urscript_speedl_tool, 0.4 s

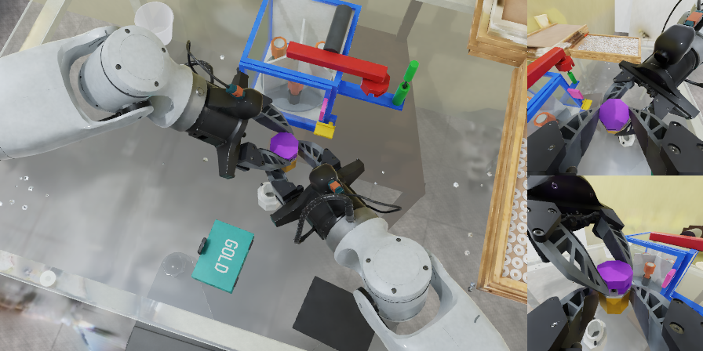R 32 706 283, -51 33 79, 84 -1 55, 40. L 29 674 285, 76 65 -9, -12 0 -99, 40. Camera 834, 0 94 34, 100 0 0

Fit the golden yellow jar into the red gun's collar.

speedl(in_tool([0.000, 0.000, 0.000, 0.00, 0.00, 0.01]), a=5) # right
rq_move(255) # right
speedl(in_tool([0.003, -0.001, -0.004, 0.00, 0.00, 0.00]), a=5) # left
rq_move(255) # left
